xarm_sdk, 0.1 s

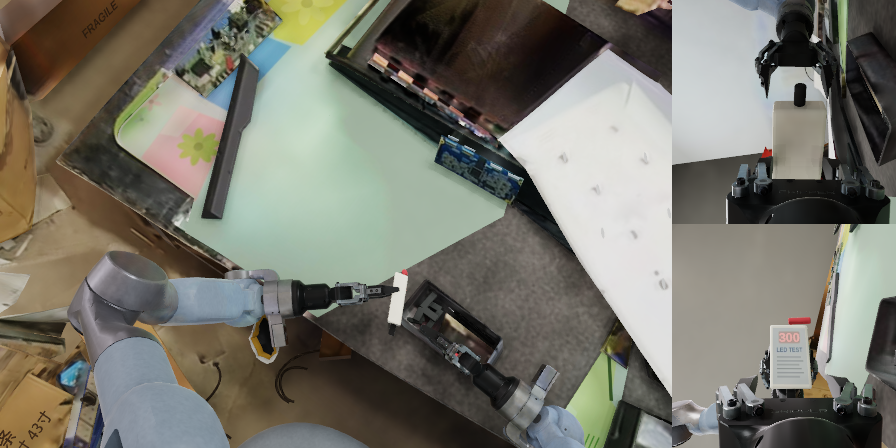R 397 74 438, 9 99 6, 19 4 -98, 76. L 425 157 447, 60 -80 9, 19 4 -98, 53. Camera 100 73 1669, 29 19 -94, 56 -83 0
right.set_servo_cartesian([397.3, 73.5, 437.9, -86.8, -11.0, -5.9])
right.set_gripper_position(625)
left.set_servo_cartesian([424.8, 157.5, 446.5, -85.0, 9.8, -142.2])
left.set_gripper_position(438)

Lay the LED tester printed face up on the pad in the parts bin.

right.set_servo_cartesian([398.9, 92.3, 438.9, -86.9, -11.0, -5.9])
right.set_gripper_position(623)
left.set_servo_cartesian([424.9, 157.3, 446.6, -85.0, 9.8, -142.1])
left.set_gripper_position(311)
